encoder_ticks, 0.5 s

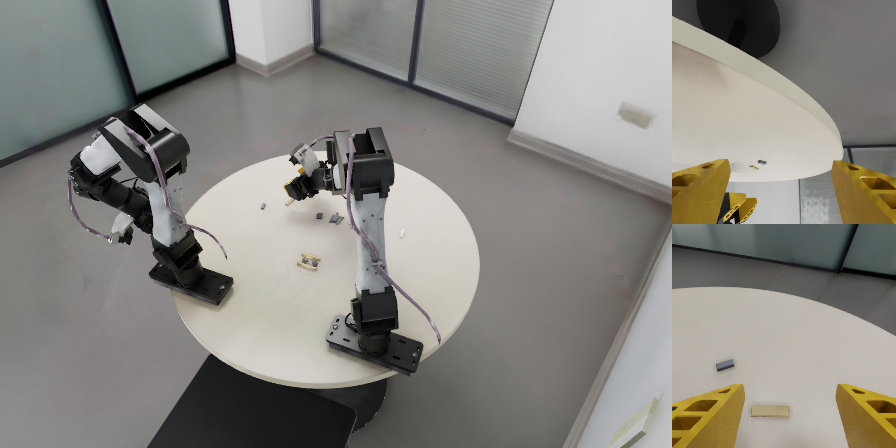R joints 32 119 62 24 -40 -29, 368 130 81, 20 89 -41, 98 -18 10, 60. L joints 82 79 41 -64 29 -68, 100 370 71, 45 -25 -86, 45 89 -2, 68. Camera -507 -349 877, 66 27 -70, 38 -93 0
2413,3407,2758,2319,1595,1717,60,2982,2944,2509,1319,2378,1278,68

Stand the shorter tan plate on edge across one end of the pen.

2424,3467,2789,2315,1610,1730,59,3013,2875,2477,1399,2403,1036,68
